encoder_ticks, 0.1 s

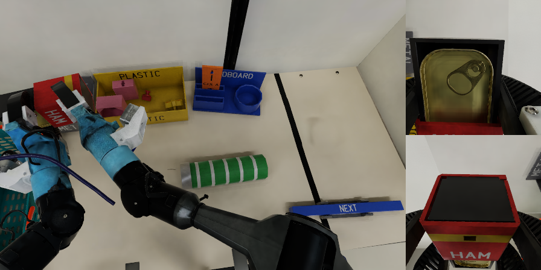R joints 57 114 -85 44 -33 52, 405 184 283, 81 58 0, -3 3 -100, 89. L joints -34 78 -41 -71 -56 -36, 400 257 280, 94 32 -5, 5 0 100, 66. Camera 114 -36 706, 41 -7 -91, -13 -99 2
2702,3340,1080,2551,1673,2634,89,1657,2937,1580,1243,1407,1643,66

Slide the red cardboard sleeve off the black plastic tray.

2691,3356,1052,2554,1698,2627,90,1657,2936,1580,1243,1407,1643,26
